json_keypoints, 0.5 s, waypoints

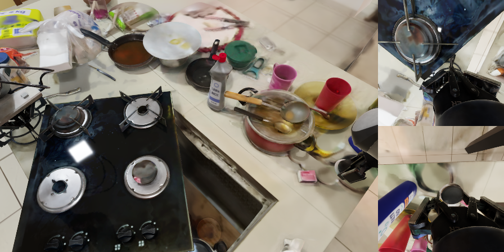R 463 -470 57, 10 9 -99, -70 71 0, 70. L 569 552 79, 0 0 -100, -84 54 0, 4. Camera 148 2 748, 55 2 -84, 4 -100 0
{"right": {"points": [451.3, -481.1, 175.9, 494.9, -501.9, 57.2, 431.7, -437.8, 56.9]}, "left": {"points": [569.2, 552.1, 199.2, 558.7, 558.7, 79.3, 579.0, 545.8, 79.2]}}

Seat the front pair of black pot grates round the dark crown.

{"right": {"points": [452.8, -481.7, 174.9, 491.7, -497.7, 56.2, 437.7, -443.2, 56.0]}, "left": {"points": [578.6, 564.5, 282.2, 569.5, 569.9, 162.2, 586.6, 559.1, 162.1]}}
